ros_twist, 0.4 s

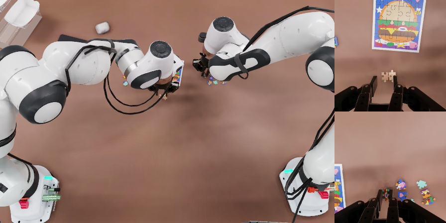R 452 -171 26, 1 6 -100, -15 -99 -6, 17. L 361 20 38, 1 0 -100, -12 -99 0, 32. Camera -187 17 1302, 34 -1 -94, -3 -100 0

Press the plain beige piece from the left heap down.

right_twist: {linear: {x: 0.000, y: 0.000, z: 0.000}, angular: {x: 0.00, y: 0.00, z: 0.00}}
right_gripper: {position: 0.017}
left_twist: {linear: {x: 0.000, y: 0.001, z: 0.001}, angular: {x: 0.00, y: 0.00, z: 0.00}}
left_gripper: {position: 0.032}
